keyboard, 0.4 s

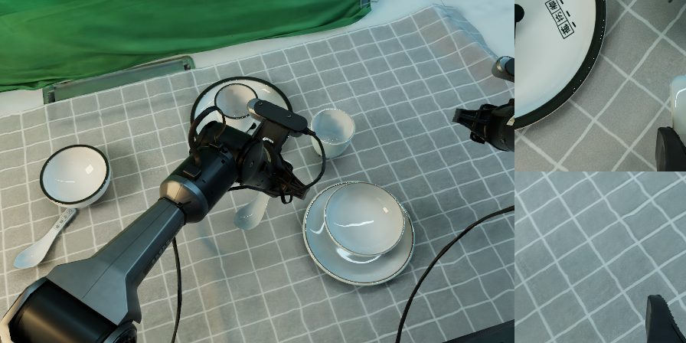R 353 632 430, 7 79 61, 96 11 -25, 26. L 29 688 369, 28 90 33, 83 -6 -55, 14. Camera 766, 0 88 48, 100 0 0

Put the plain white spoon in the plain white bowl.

L> d98 r13 s20 i7 e9 l4 x14
